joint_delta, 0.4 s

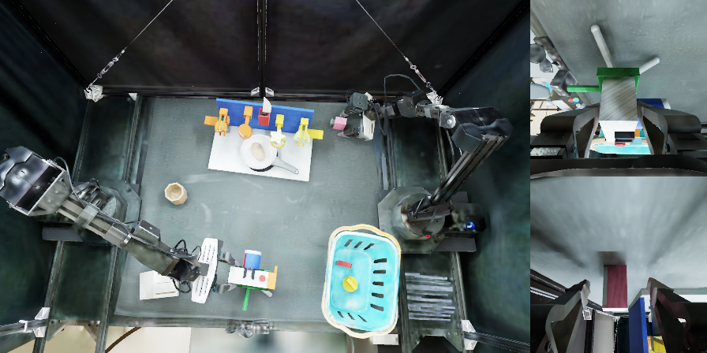R joints -82 16 39 70 47 -131, 319 -271 24, 7 70 -71, -99 10 0, 60. L joints -29 2 28 23 30 140, -179 56 133, -8 -56 -83, 99 -12 -1, 40. Camera -192 -20 1043, 30 0 -95, 3 -100 1

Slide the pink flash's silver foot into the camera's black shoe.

R500505499501502499459 L508512503503507487460
